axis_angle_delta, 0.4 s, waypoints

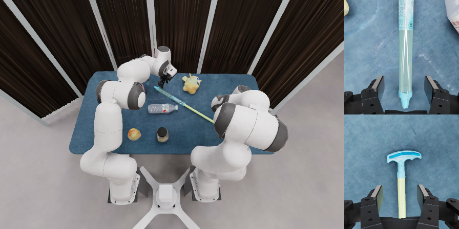R 350 -416 127, 1 0 -100, -80 60 0, 46. L 656 -2 125, 0 0 -100, -81 59 0, 53. Camera -193 -18 1162, 49 -3 -87, -2 -100 2

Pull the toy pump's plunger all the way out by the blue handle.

right position: 0.1 -0.1 -0.3; rotation: -0.67 0.56 0.48 0.6; gripper: 4.6
left position: -0.2 0.0 0.1; rotation: 0.07 0.28 -0.96 0.7; gripper: 5.2
